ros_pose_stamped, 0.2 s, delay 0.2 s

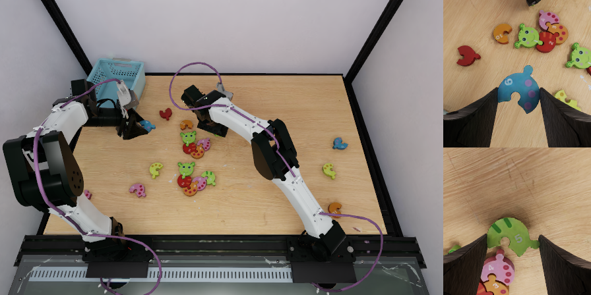R 432 15 34, 48 -22 -85, -41 -91 1, 61. L 374 258 149, 35 -79 -49, -92 -40 -1, 50. Camera -119 -3 849, 50 0 -86, 0 -100 0
right_pose: {position: {x: 0.4320, y: 0.0153, z: 0.0345}, orientation: {x: 0.940, y: -0.199, z: 0.270, w: 0.061}}
right_gripper: {position: 0.0613}
left_pose: {position: {x: 0.3735, y: 0.2579, z: 0.1488}, orientation: {x: 0.722, y: -0.476, z: 0.423, w: 0.271}}
left_gripper: {position: 0.0496}

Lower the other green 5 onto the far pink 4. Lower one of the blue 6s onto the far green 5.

right_pose: {position: {x: 0.4247, y: 0.0228, z: 0.0361}, orientation: {x: 0.939, y: -0.196, z: 0.275, w: 0.058}}
right_gripper: {position: 0.0480}
left_pose: {position: {x: 0.3727, y: 0.2577, z: 0.1482}, orientation: {x: 0.722, y: -0.476, z: 0.423, w: 0.271}}
left_gripper: {position: 0.0374}
